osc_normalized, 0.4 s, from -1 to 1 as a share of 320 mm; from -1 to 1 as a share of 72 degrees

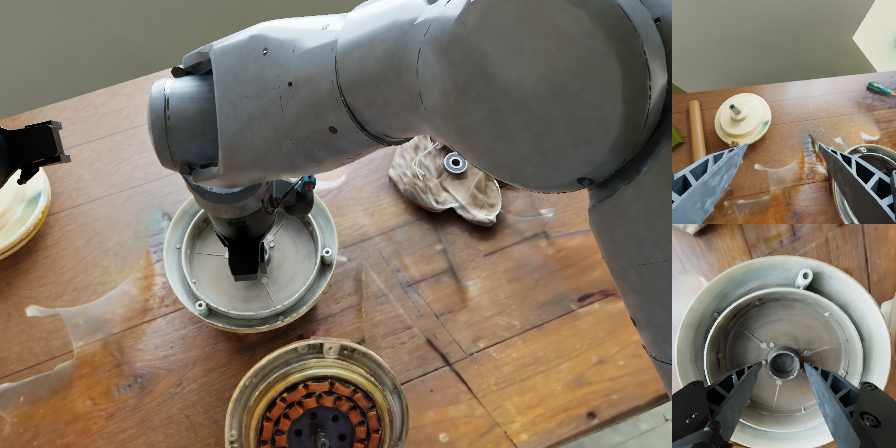R 442 -6 105, -1 0 -100, -95 32 1, 49. L 551 184 246, 52 -11 -84, -17 -98 3, 83. Camera 103 40 791, 43 -19 -88, -40 -91 0

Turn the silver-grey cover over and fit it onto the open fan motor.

[0.002, 0.001, 0.050, 0.000, 0.000, 0.000, -0.15, 0.000, 0.000, 0.000, 0.000, 0.000, 0.000, -1.00]
